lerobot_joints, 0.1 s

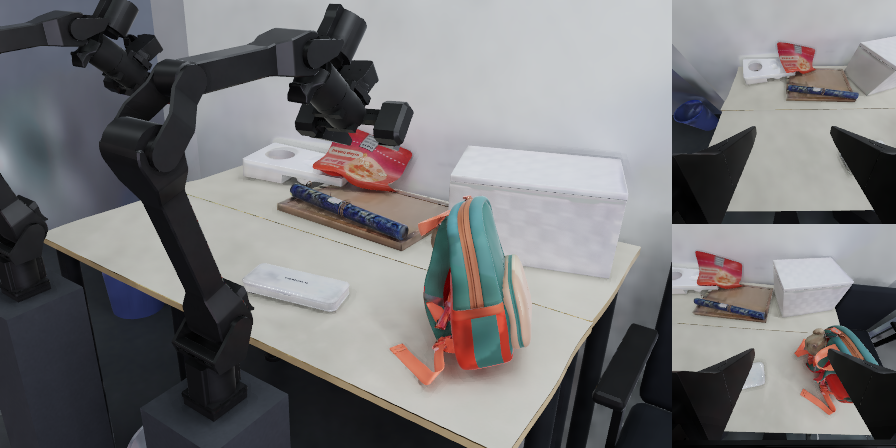R joints -1 72 75 -44 0 -5, 360 -255 335, 75 -1 -66, 4 -100 6, 86. L joints -1 70 74 -44 0 0, 353 244 345, 77 -1 -64, -2 -100 0, 86. Camera -426 -775 601, 73 55 -40, 60 -80 0
{"right_j1.pos": -0.6, "right_j2.pos": 71.9, "right_j3.pos": 74.6, "right_j4.pos": -44.1, "right_j5.pos": -0.1, "right_j6.pos": -4.8, "right_grip.pos": 100, "left_j1.pos": -0.7, "left_j2.pos": 69.8, "left_j3.pos": 73.7, "left_j4.pos": -43.5, "left_j5.pos": 0.2, "left_j6.pos": 0.1, "left_grip.pos": 100}

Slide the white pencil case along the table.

{"right_j1.pos": -0.7, "right_j2.pos": 76.2, "right_j3.pos": 76.1, "right_j4.pos": -45.6, "right_j5.pos": -1.7, "right_j6.pos": -12.5, "right_grip.pos": 100, "left_j1.pos": -0.7, "left_j2.pos": 69.8, "left_j3.pos": 73.7, "left_j4.pos": -43.5, "left_j5.pos": 0.2, "left_j6.pos": 0.1, "left_grip.pos": 100}
